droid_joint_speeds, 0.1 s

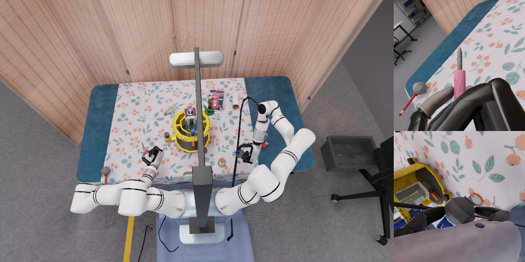R joints 42 -80 71 -70 99 109 -32, 270 -234 125, 39 57 -72, -68 -34 -65, 45, tips -10 93 126, -21 129 150, -26 82 95, -39 82 75, -57 86 66. L joints -11 -87 -3 -123 66 68 177, 308 279 131, 52 75 -40, 58 -66 -47, 14, tips 13 96 110, 38 118 138, 39 81 90, 54 82 79, 65 87 60. Camera -183 14 1245, 48 -2 -88, -6 -100 -2

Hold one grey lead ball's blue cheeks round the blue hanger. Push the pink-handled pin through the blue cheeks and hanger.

[-0.02, 0.04, -0.14, -0.08, 0.24, -0.26, 0.20, 0.66, 0.000, 0.000, 0.000, 0.000, 0.000, 0.000, 0.000, 0.000, 0.000, 0.000, 0.000, 0.000, 0.000, 0.000, 0.000, -0.07, 0.05, 0.05, 0.00, 0.00, -0.03, 0.15, 0.96, 0.000, 0.000, 0.000, 0.000, 0.000, 0.000, 0.000, 0.000, 0.000, 0.000, 0.000, 0.000, 0.000, 0.000, 0.000]
